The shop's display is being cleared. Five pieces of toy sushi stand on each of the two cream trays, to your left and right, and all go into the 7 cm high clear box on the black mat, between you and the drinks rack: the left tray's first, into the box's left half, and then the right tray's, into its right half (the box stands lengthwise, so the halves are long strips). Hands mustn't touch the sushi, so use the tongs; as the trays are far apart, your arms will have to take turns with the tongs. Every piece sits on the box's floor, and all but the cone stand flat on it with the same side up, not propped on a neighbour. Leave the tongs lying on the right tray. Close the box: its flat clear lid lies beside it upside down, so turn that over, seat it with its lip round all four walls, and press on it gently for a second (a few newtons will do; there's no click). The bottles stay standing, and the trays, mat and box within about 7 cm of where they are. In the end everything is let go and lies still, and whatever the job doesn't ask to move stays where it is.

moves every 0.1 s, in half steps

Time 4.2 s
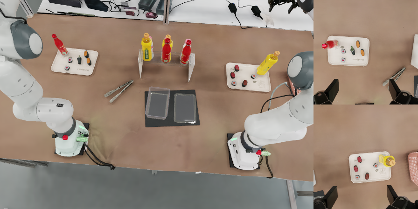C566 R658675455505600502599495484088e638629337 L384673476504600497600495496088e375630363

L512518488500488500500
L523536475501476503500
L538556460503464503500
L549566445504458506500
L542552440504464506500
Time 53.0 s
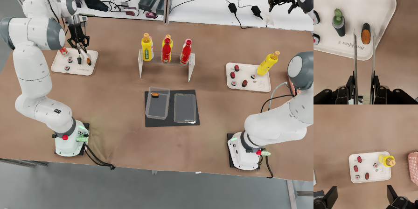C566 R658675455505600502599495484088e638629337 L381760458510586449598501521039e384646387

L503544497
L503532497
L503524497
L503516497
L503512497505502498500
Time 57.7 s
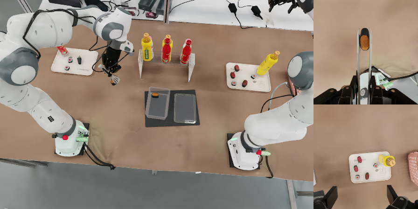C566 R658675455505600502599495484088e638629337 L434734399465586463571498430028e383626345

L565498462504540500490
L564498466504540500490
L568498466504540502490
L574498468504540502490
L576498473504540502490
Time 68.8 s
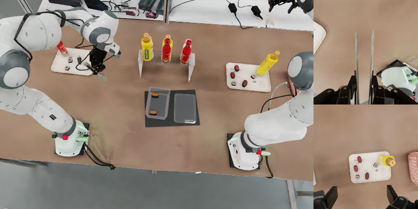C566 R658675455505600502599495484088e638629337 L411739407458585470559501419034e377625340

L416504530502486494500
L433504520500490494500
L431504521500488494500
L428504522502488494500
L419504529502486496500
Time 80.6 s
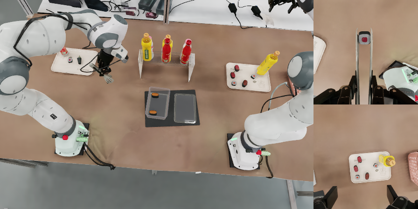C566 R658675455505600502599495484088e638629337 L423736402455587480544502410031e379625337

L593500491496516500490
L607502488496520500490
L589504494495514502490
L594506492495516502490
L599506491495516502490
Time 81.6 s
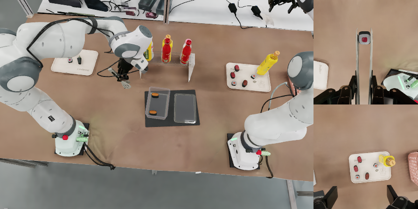C566 R658675455505600502599495484088e638629337 L449736394454588490523502403031e388627342

L587500495495516507490
L588500496497518507490
L591500499496518509490
L600500498499522508490
L584502502499518508490
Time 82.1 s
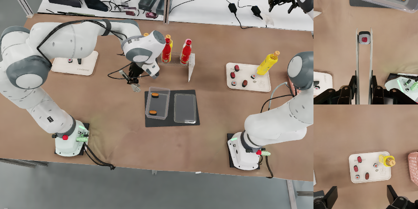C566 R658675455505600502599495484088e638629337 L465736390454589495511500401031e396629347

L589504500499518508490
L591506501498518510490
L600504498501520509490
L603510497501522509490
L596514499499520508490
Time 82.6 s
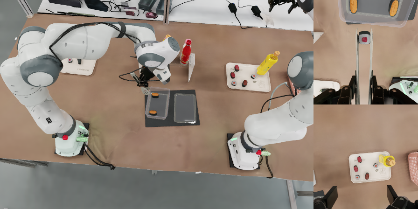C566 R658675455505600502599495484088e638629337 L480736386453588501498501400031e404633351

L582516501499516508490
L569516507499512508490
L556514510499510508490
L545516512501508509490
L536518513501508509490
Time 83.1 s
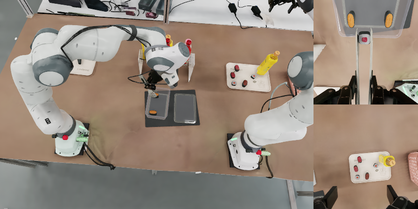C566 R658675455505600502599495484088e638629337 L489738384453588504492500400031e412637354

L531518513501506509490
L528520512501506509490
L528520512499506508490
L528520512500506506490
L525518513501504507490
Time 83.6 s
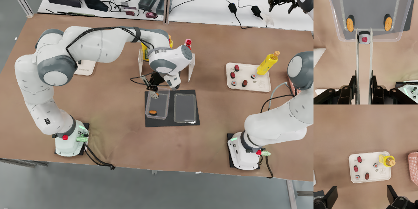C566 R658675455505600502599495484088e638629337 L492741384453588505490500401031e414639355

L522514514501504507490e533528525
L520512515501504507490e529526523
L516510513500502506490
L513508516500500506490
L510508517500498506490
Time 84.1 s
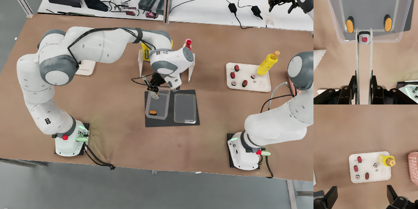C566 R658675455505600502599495484088e638629337 L492741384452587506487500401031e416640356

L513508516
L515506511
L513502505
L508498501
L503494499
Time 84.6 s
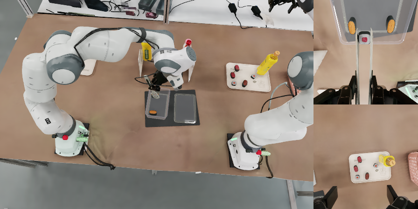C566 R658675455505600502599495484088e638629337 L494743386450587505489499401031e419643358

L498494499
L496494498
L494496500
L494496500
L494496500
L494496500
L494496500
L494496500
L494498500
L494498500
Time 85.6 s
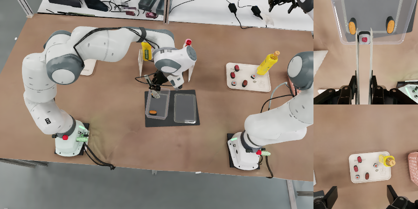C566 R658675455505600502599495484088e638629337 L495742386450587505489500401031e419643358

L494500500
L494502500
L496502500
L500504500
L502502501
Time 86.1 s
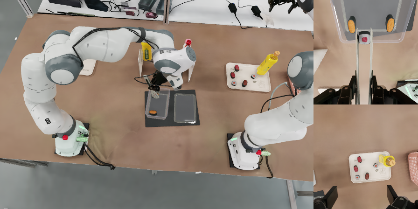C566 R658675455505600502599495484088e638629337 L494742385450586506488500401031e418642358

L504502502
L504502502
L504502502
L504502502
L504502500
L504502500
L504502500
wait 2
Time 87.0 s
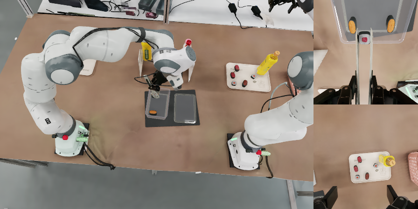C566 R658675455505600502599495484088e638629337 L494742385450587506488500401031e418642358

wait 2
L500518500
L499536502
L499554502
L499568502499502502490
L501572503
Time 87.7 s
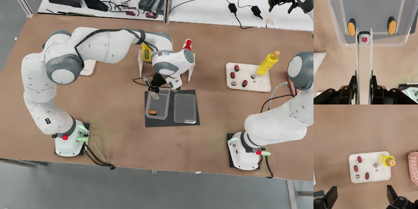C566 R658675455505600502599495484088e638629337 L493748386451587506488500401031e418643358

L505572504
L505566504
L507558503
L507550503
L507546503
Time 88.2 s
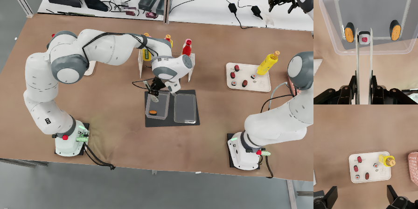C566 R658675455505600502599495484088e638629337 L493758386451587505487499401031e421645360

L506544502
L506544500
L507542503
L507542505
L508534512
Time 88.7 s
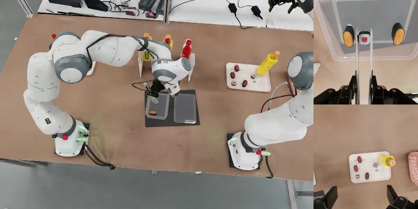C566 R658675455505600502599495484088e638629337 L493763386451587505487499401031e422647361

L509528519
L510520524
L512516524
L514512519
L516512513
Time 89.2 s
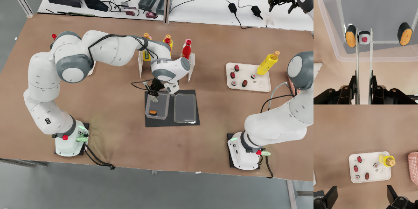C566 R658675455505600502599495484088e638629337 L492765389451587506488500401031e423648362

L516512509
L517512507
L517512507500502500514
L517512507499502502506
L516510504499500502506
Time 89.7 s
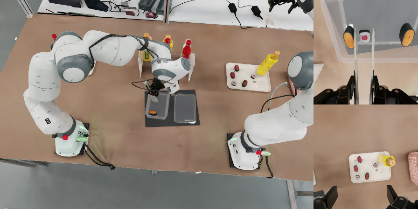C566 R658675455505600502599495484088e638629337 L493766390451587507487501401037e423648363

L513508501
L507504499
L502498496
L495492496
L495490496
